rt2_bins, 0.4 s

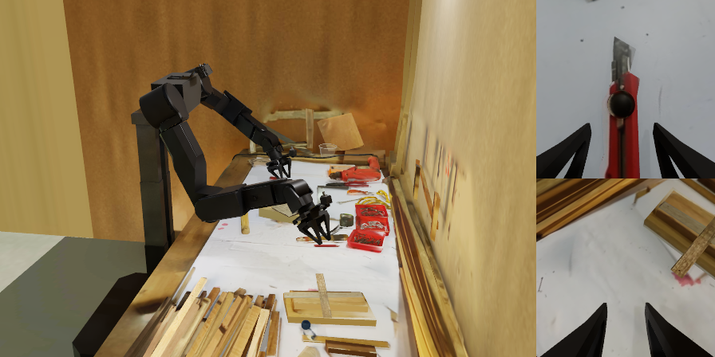R 544 -421 106, 53 -45 -72, -65 -76 0, 37. L 365 320 28, 41 -21 -89, -45 -89 0, 59. Camera 539 -1823 807, -11 93 -34, 99 12 0

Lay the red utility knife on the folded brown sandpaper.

0 128 128 128 128 128 128 158 128 127 127 128 128 128 110
